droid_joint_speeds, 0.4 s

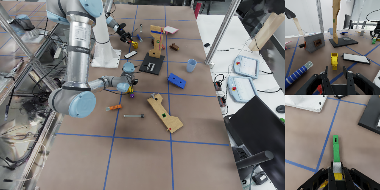R joints 25 -97 106 -43 114 -31, 265 -357 18, -6 25 -97, 96 27 1, 27. L joints 15 -93 -94 -169 -26 -40, 211 220 52, 74 -45 -50, -52 -85 0, 55. Camera 414 -1141 1008, -3 58 -82, 100 6 0

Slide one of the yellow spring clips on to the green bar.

[0.07, -0.09, 0.24, -0.17, 0.06, -0.05, 1.00, 0.00, 0.00, 0.00, 0.00, 0.00, 0.00, 0.37]
